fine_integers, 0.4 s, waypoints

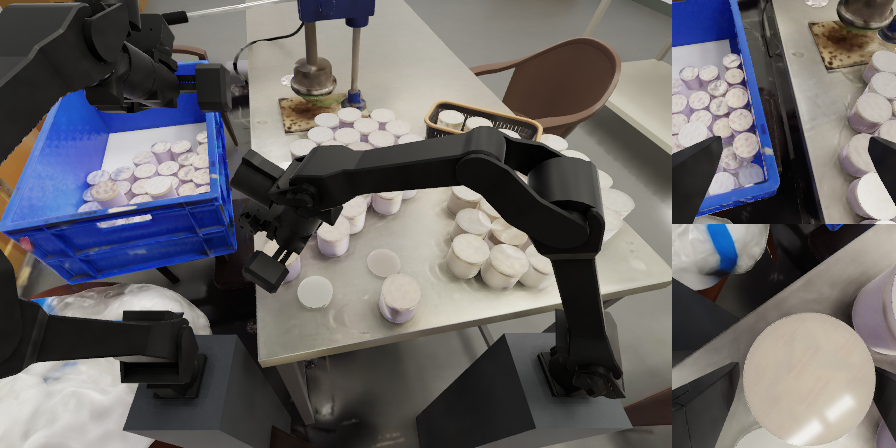R 197 155 52, 17 33 -93, 89 -45 0, 75. L 353 301 270, 75 1 -67, 1 -100 -1, 86. Camera -139 55 552, 63 0 -77, 0 -100 -1
19710,15524,5243,-24787,-15243,-4732,7524,35341,30117,26986,-28590,-54,-12799,8600

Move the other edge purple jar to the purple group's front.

19572,15325,8764,-24810,-15264,-4687,8600,35345,30111,27003,-28593,-59,-12834,8600
